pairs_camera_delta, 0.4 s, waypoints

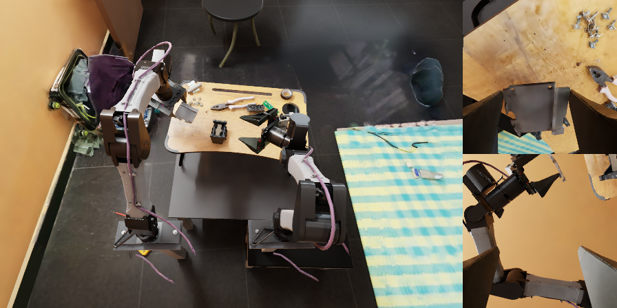R 43 -88 837, -77 -44 46, -2 74 67, 87. L -211 -182 969, -2 19 98, 52 -83 17, 70. Camera 892, 2 -46 -89

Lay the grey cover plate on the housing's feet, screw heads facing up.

R: position x=+0 y=+0 z=+0 rotation rx=-0.1 ry=+0.0 rz=+0.0 grip=+1 | L: position x=+61 y=+28 z=-29 rotation rx=+9.3 ry=+28.7 rz=-3.7 grip=-41
